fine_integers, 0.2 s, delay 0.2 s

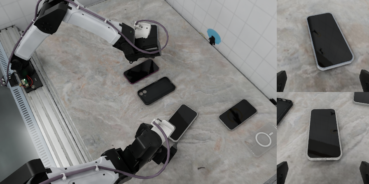R 306 -256 70, 80 24 -55, 29 -96 0, 91. L 479 138 60, 61 55 -57, 67 -75 0, 91. Camera 69 -465 832, 29 45 -85, 84 -54 0
30557,-25568,7011,-26272,-3885,-14100,9112,47945,13789,5986,-23559,-8975,-12338,9103

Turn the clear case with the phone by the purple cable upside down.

30554,-25570,7004,-26277,-3883,-14094,9196,48788,13825,6826,-23912,-8805,-12757,5172
